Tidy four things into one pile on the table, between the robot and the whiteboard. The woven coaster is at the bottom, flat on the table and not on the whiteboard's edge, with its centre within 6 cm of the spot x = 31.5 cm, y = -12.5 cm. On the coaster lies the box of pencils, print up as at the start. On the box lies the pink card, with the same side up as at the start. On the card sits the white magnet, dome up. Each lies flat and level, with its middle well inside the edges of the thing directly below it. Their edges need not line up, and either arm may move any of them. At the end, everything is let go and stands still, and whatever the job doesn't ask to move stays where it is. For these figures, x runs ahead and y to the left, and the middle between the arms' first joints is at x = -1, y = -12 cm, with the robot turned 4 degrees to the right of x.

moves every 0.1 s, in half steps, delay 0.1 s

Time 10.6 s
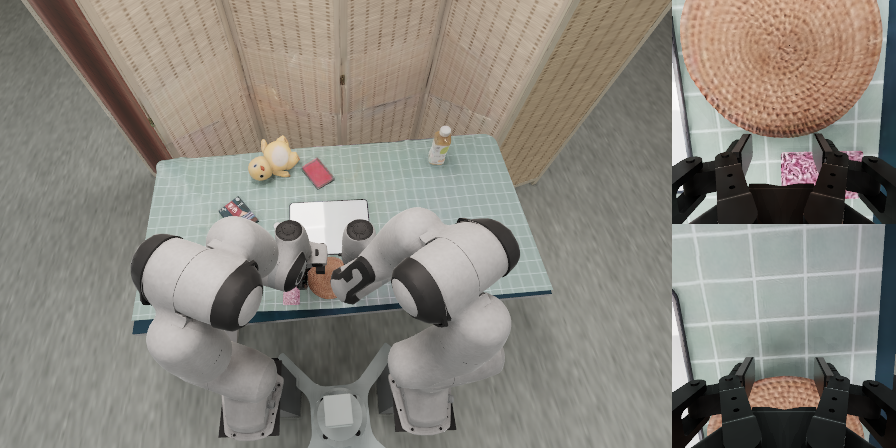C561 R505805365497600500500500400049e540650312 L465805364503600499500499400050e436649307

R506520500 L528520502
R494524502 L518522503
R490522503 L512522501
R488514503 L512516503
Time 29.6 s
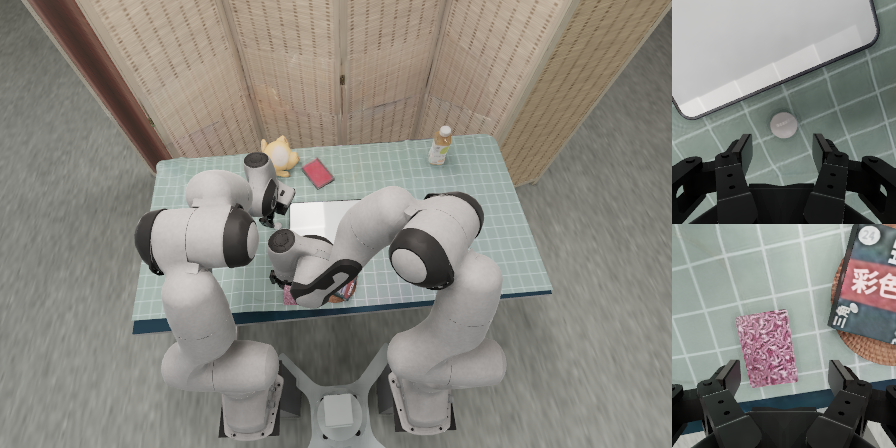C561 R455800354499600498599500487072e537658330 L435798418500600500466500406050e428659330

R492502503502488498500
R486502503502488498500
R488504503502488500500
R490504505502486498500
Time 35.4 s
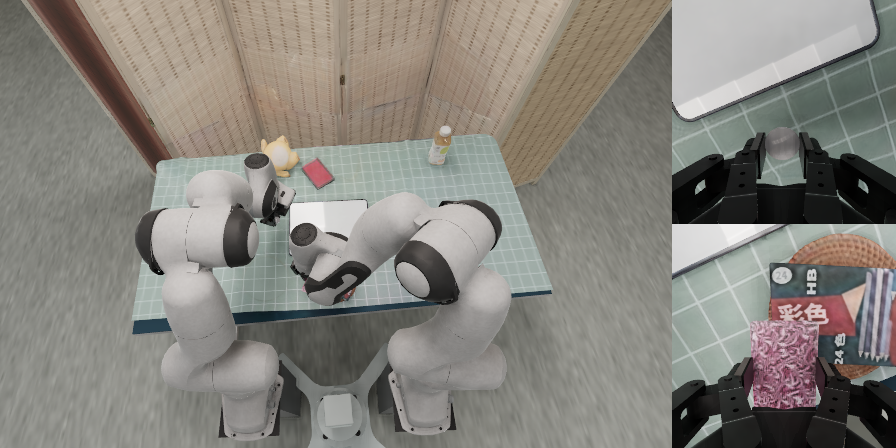C561 R472799360501600500592499461050e540653321 L435799418500600500466500406028e428660330

R557496512500530502490
R534496506500518500490
R522504505500514500490
R522510505500516500490
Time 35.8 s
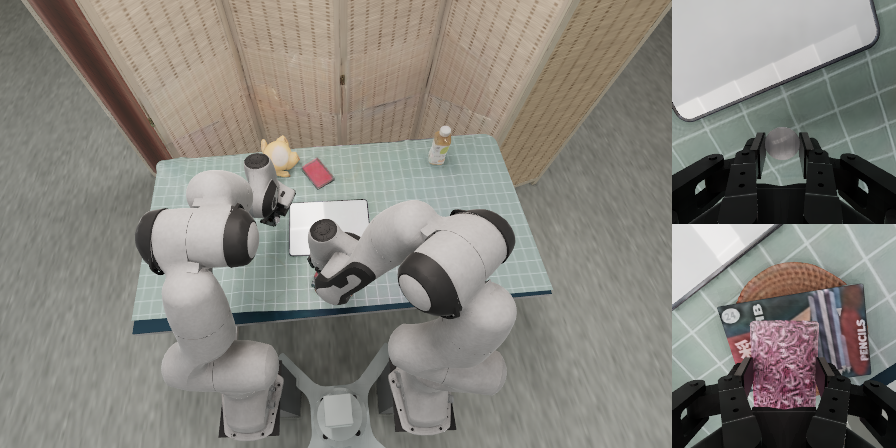C561 R482799363500600500583500444050e542651315 L435799418500600500466500406028e428660330

R531514508500514500490
R522512507500510502490
R508512503
R502516500
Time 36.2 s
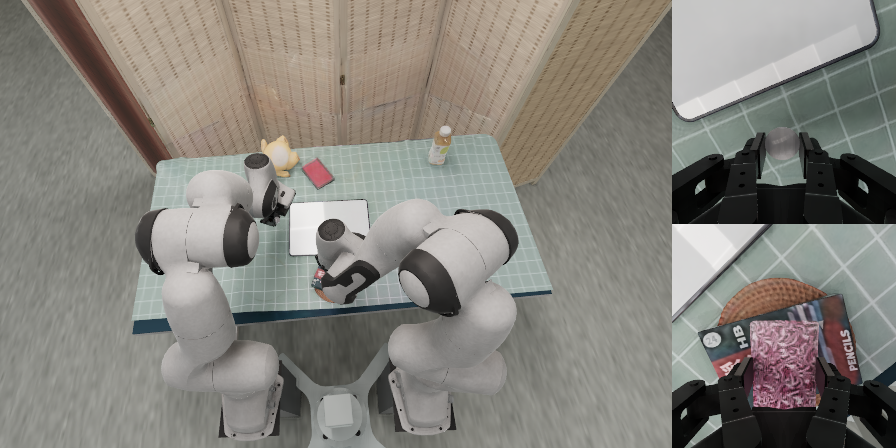C561 R488801364500600500577500437050e542651317 L435799418500600500466500406028e428660330

R498518500500502500490
R498516502
R498510504
R498510500
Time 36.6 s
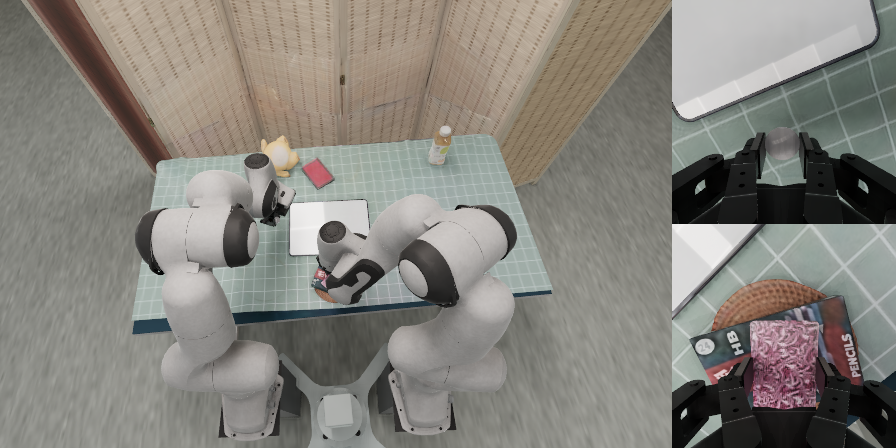C561 R488804364500600500577500436050e543652320 L435799418500600500466500406028e428660330

R496512500
R496510500500500500517
R498506502500500500517
R498502502500500500517
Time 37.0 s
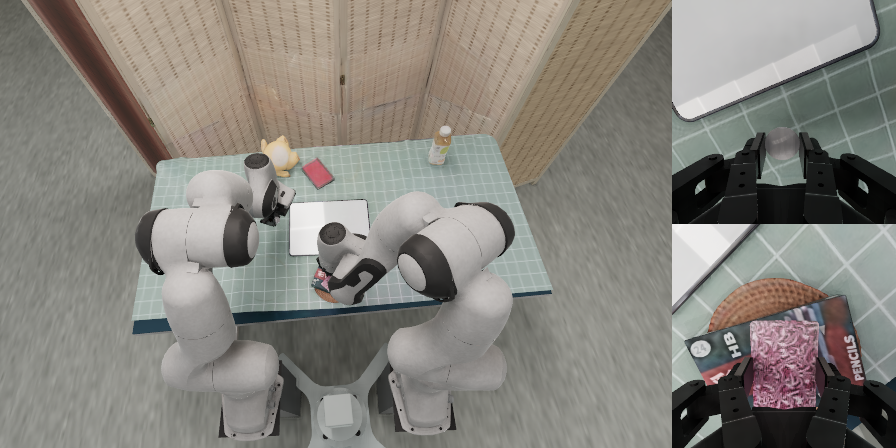C561 R488806364500600500577500436059e543653322 L435799418500600500466500406028e428660330

R498500500500500500509
hold
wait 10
R500486500 L511498489
R500470500 L523498478
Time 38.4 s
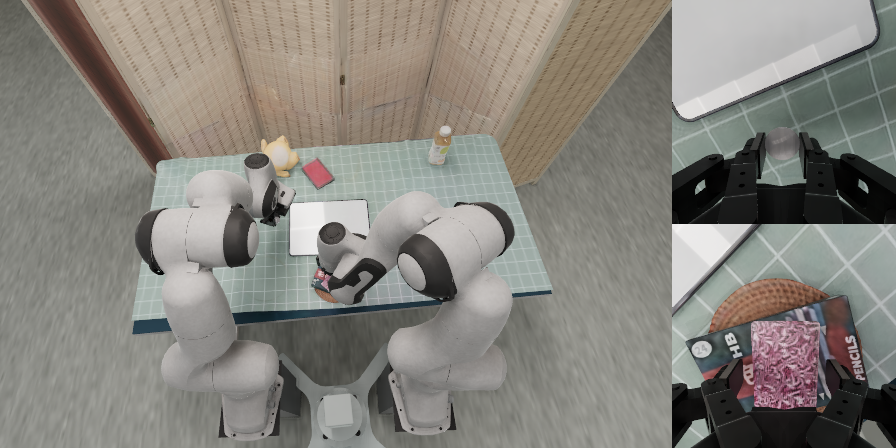C561 R488805364500600500577500436068e542652319 L435799417500600500466499406028e429659329

R520452503 L540498461
R538446501500504500500 L547498455
R560464500500506500500 L549498451
R564480502500508500500 L545496451
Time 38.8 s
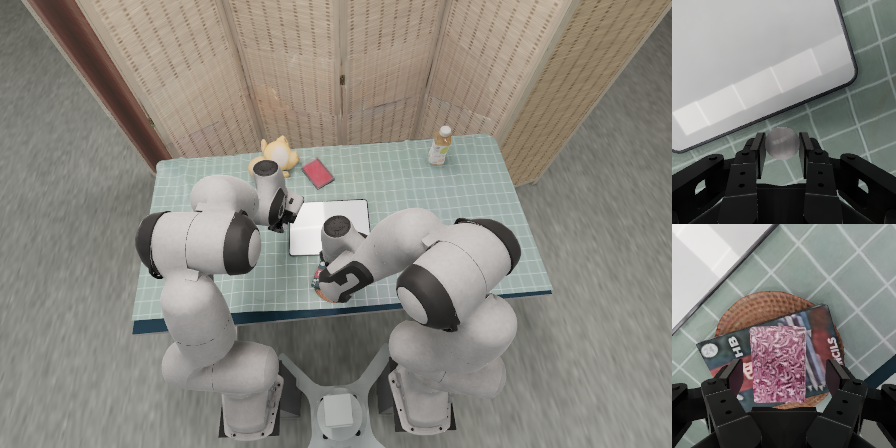C561 R492797365500600500575500434068e540649308 L443799409500600499466499406028e430657326

R568490501500508500500 L545498453
R569492505500508502500 L545498451
R571490505500508502500 L547498453
R570490503500506500500 L547498453
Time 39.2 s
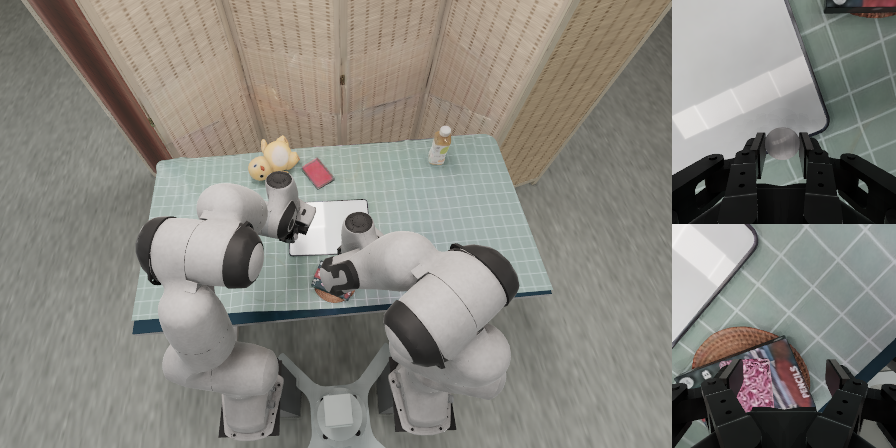C561 R508794366500600500570500429068e535647294 L455798398500600499466499406028e433654319

R566490504500506500500 L547498453
R567490506500508500500 L547498453
R569490505500508500500 L547496453
R571490505502508500500 L545496453
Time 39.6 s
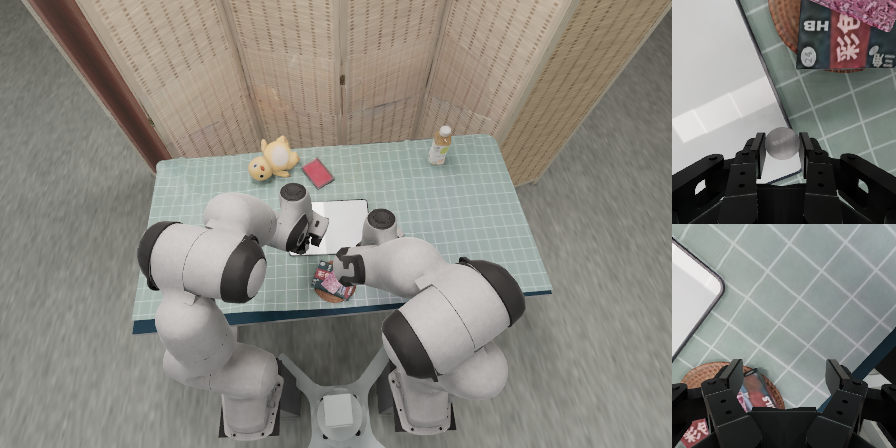C561 R522793367500600499566499425068e535647289 L465797388500600499466499406028e435651314

R571490505502508500500 L547498453
R570490503500508500500 L547498453
R568490503500508500500 L547498453
R569490507500506500500 L549496453
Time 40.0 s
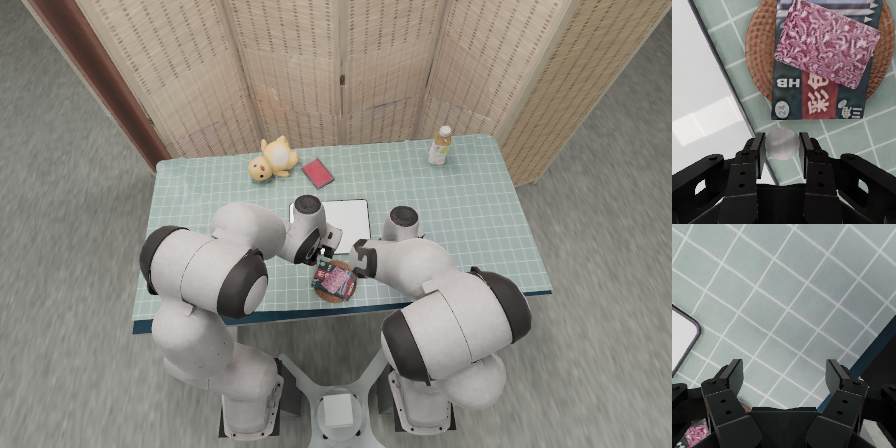C561 R535791368500600500561500421068e535647287 L475797377500600499466499406028e437650309

R571490505500506500500 L549498453
R566490504500506500500 L545498455
R542492503 L526498472
R514498499 L521504479
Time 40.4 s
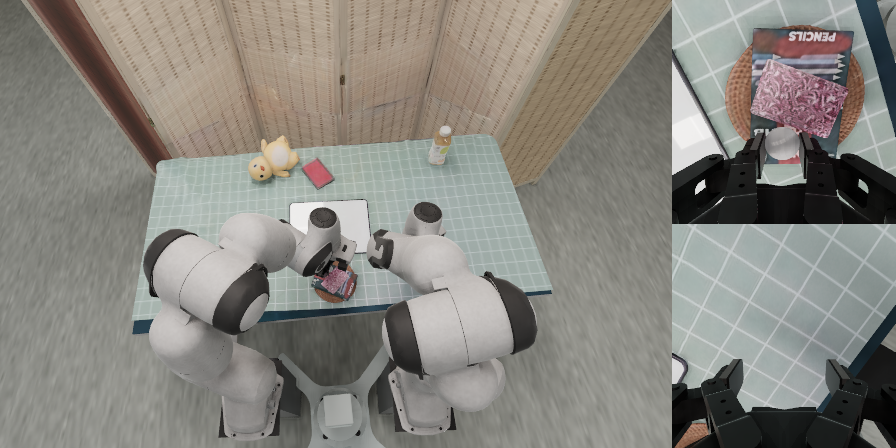C561 R548789369500600499558500418068e536647286 L483797368499600500466499406028e439649306

L521512483
L526516476
L521512483
L508512495
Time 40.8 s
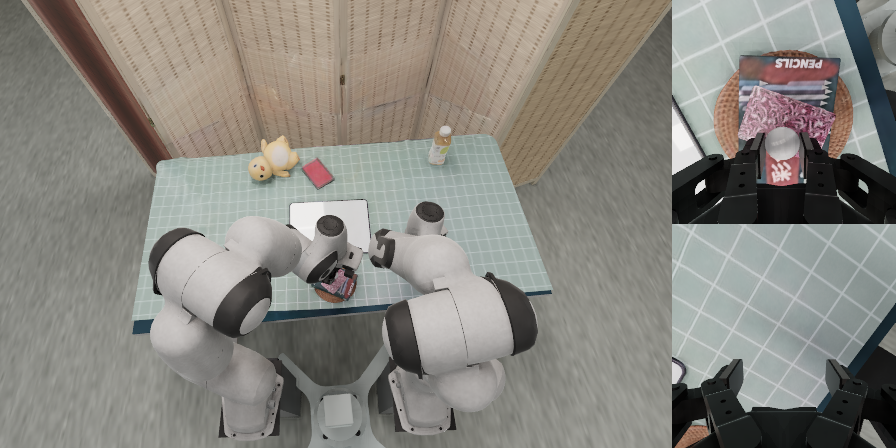C561 R547789369500600499558500419068e536647286 L487799364500600499466499406028e440650306

L504516500
L504520500
L504518500
L504510502
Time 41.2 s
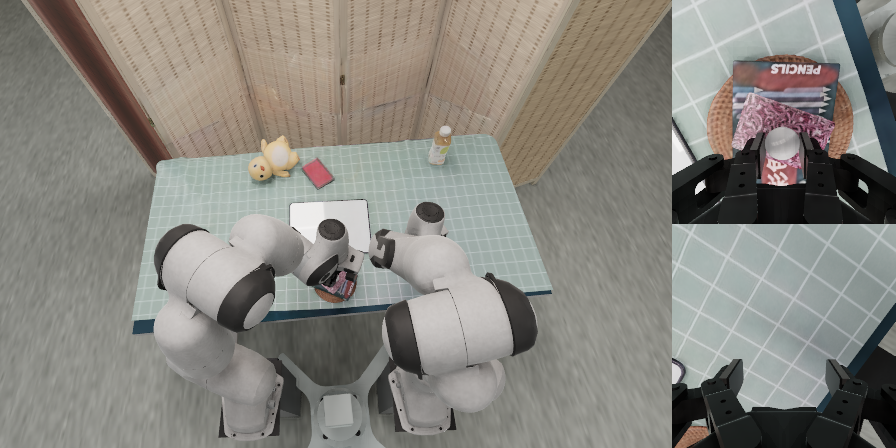C561 R548789369500600500558500419068e536647286 L488802363500600499466499406028e441650309

L504512502
L502514504
L502512504500500500519
L502506504502500500519
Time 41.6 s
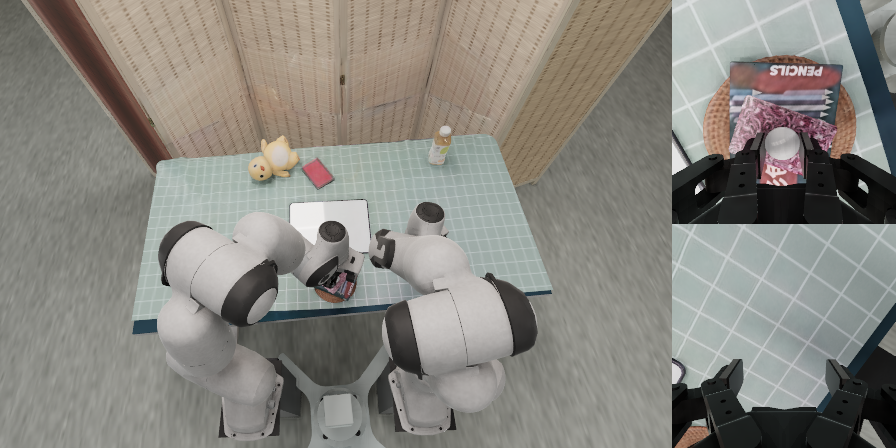C561 R548789369500600500558500419068e536647286 L488804363499600499466499406028e442651310

L502502502502500500518
L502502502500500500509
hold
hold
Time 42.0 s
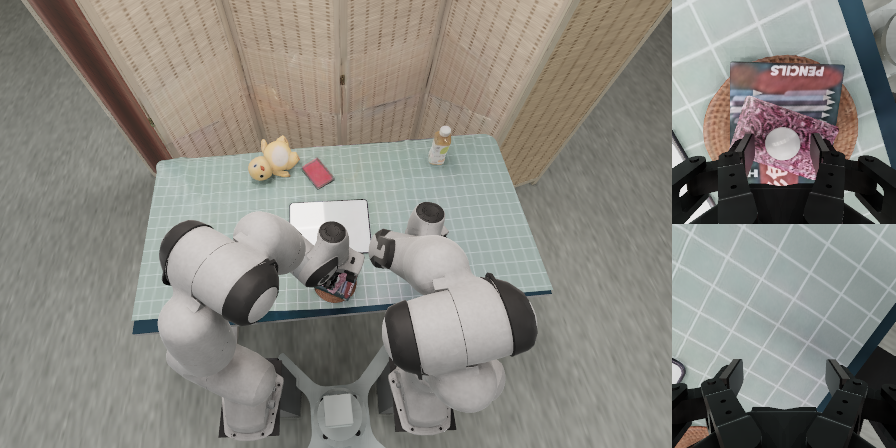C561 R548789369500600500558500419068e536647286 L488804364499600500466500406046e442651311

hold
hold
hold
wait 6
L500486500500500500539
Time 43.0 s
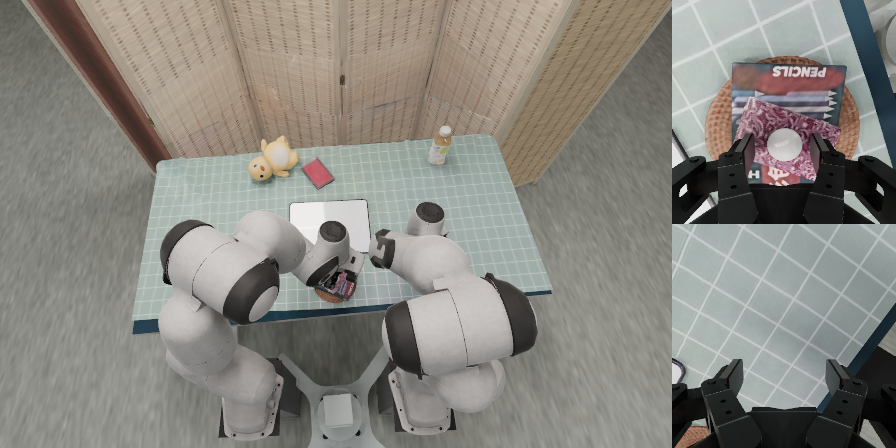C561 R548789369500600500558500419068e536647286 L488804364499600500466500406046e442651310

L500472500500500500539
L494452498500500500535
L490442495500500500525
L475444492500500500516
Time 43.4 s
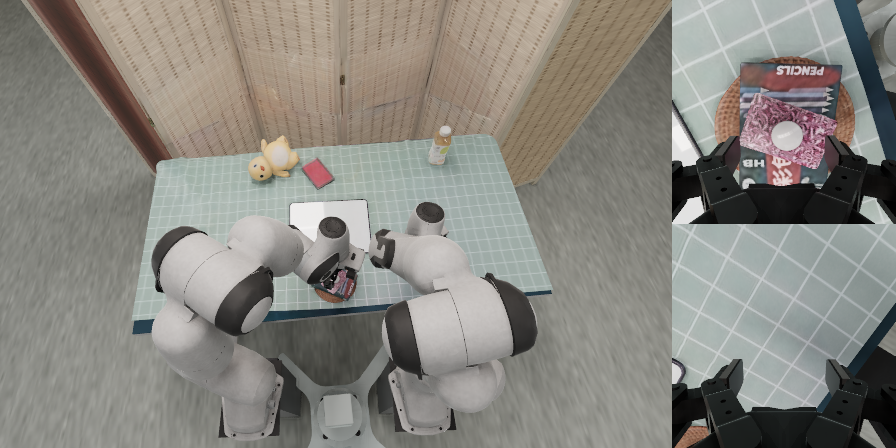C561 R548789369500600500558500419068e536647286 L487796364500600500466500406078e439649303

L467448492500500500507
L455458493
L449464493
L447468491
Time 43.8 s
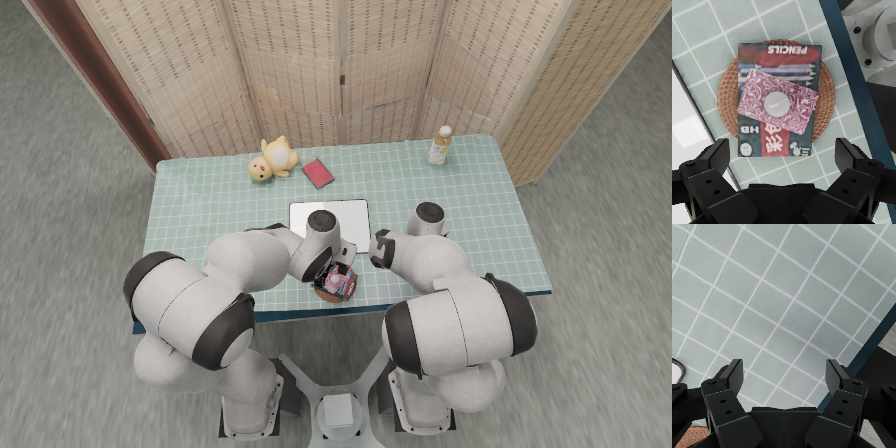C561 R548789369500600500558500419068e536647286 L479787363500600500466500406085e434646291

L449466491
L472478494
L492492495
L504504496
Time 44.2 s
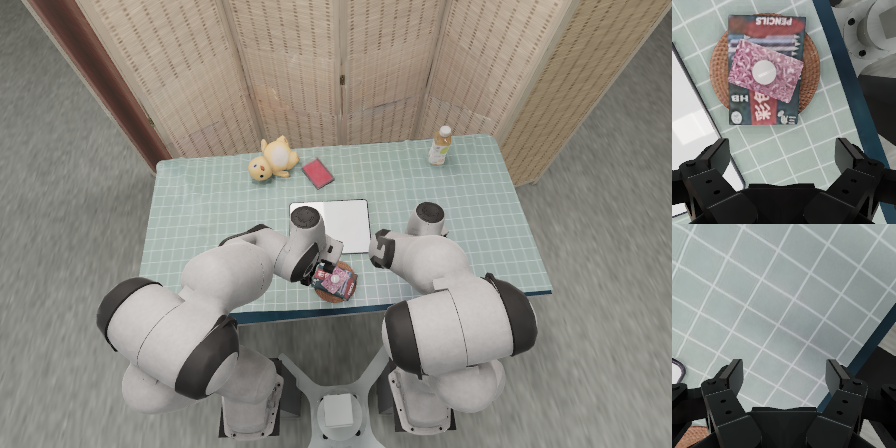C561 R548789369500600500558500419068e536647286 L473782363500600500466500406085e430645283

hold
hold
hold
hold
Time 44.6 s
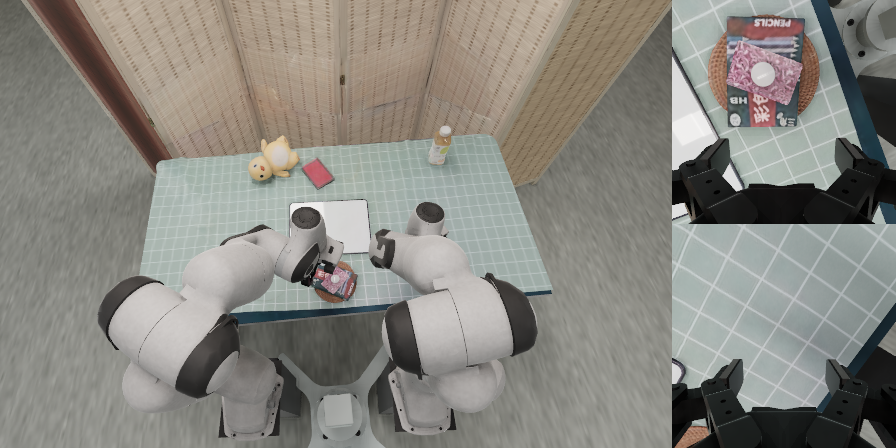C561 R548789369500600500558500419068e536647286 L473783362500600500466500406085e430645283

hold
hold
hold
hold
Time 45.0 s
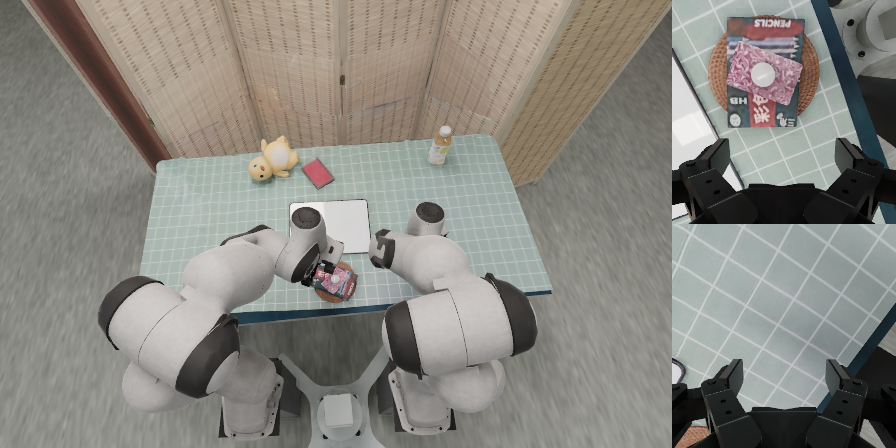C561 R548789369500600500558500419068e536647286 L473783362500600500466500406085e430645283

hold
hold
hold
hold
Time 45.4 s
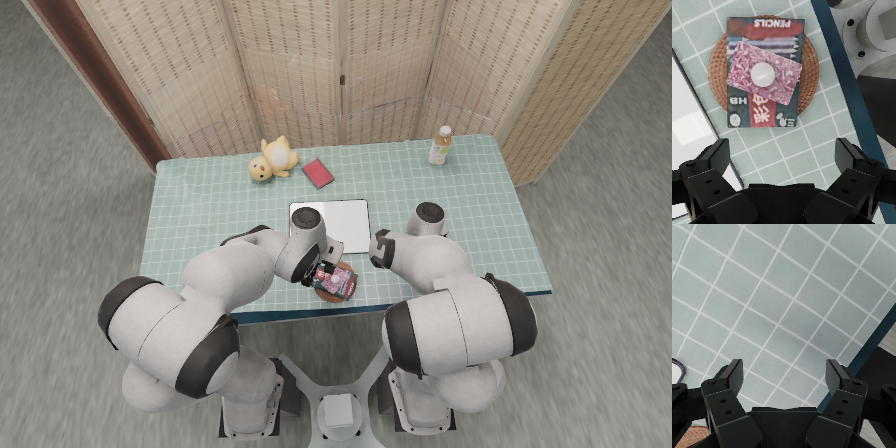C561 R548789369500600500558500419068e536647286 L473783362500600500466500406085e430645283

hold
hold
hold
hold
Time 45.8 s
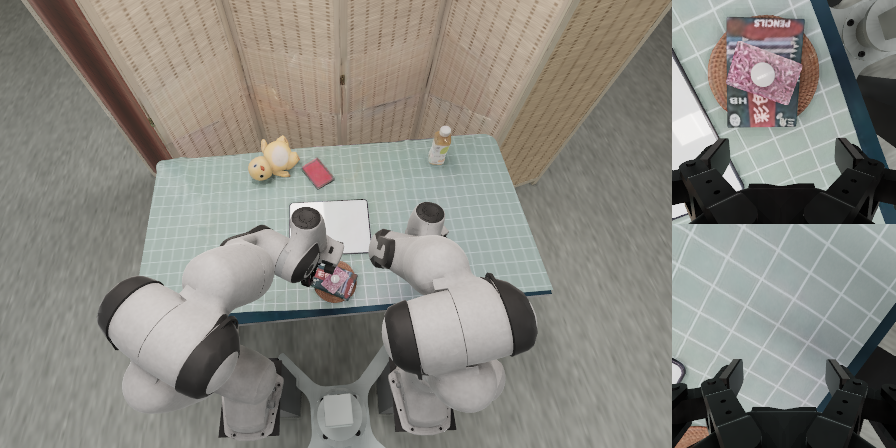C561 R548789369500600500558500419068e536647286 L473782362500600500466500406085e430645283

done
